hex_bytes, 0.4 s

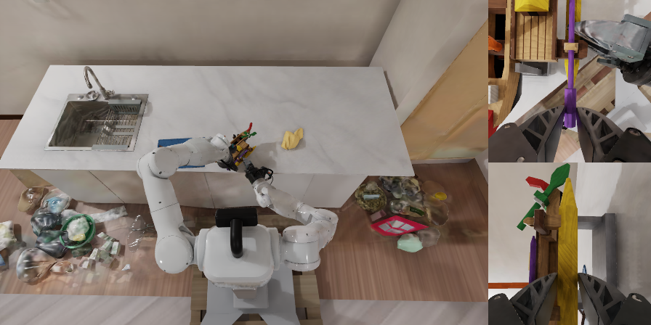R -26 1275 722, -50 4 87, 4 100 -2, 20. L -101 1230 650, 14 98 14, 74 -1 -67, 12. Camera 1351, -2 88 48, 100 2 0

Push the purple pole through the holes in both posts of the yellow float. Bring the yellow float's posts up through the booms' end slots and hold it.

800800800800800800FFF8A67F9827800800800FFF
